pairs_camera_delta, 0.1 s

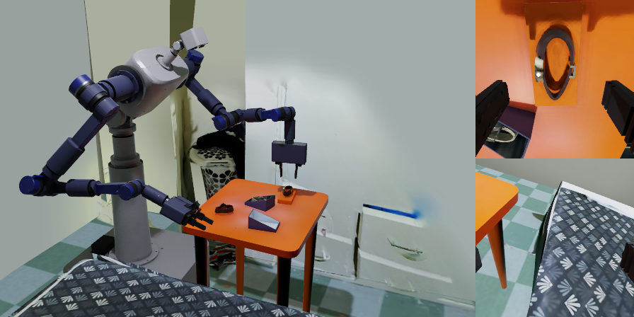R -111 228 1550, 88 45 -17, -22 7 -97, 82. L 225 73 1979, 1 94 33, 95 9 -31, 58. Camera 858, 0 -94 -34

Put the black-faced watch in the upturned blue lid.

R: position x=+0 y=-1 z=-2 rotation rx=-0.1 ry=+0.0 rz=+0.0 | L: position x=+1 y=-32 z=-13 rotation rx=-0.4 ry=-0.1 rz=+0.0
